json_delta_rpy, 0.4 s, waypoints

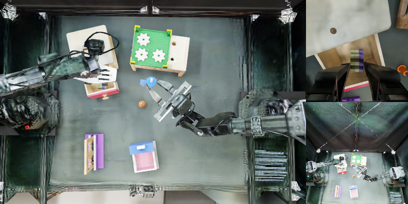R 98 -3 219, 66 75 0, -75 66 0, 17. L 121 185 95, -1 -1 -100, -8 -100 1, 26. Camera -2 2 884, 6 -2 -100, 0 -100 2

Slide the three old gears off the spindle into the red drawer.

{"right": {"position": {"x": 0.0, "y": 0.0, "z": -0.1}, "grip": 0.00}, "left": {"position": {"x": 1.4, "y": 5.9, "z": -2.3}, "rotation": {"roll": 0.6, "pitch": 0.0, "yaw": 0.8}, "grip": 0.00}}
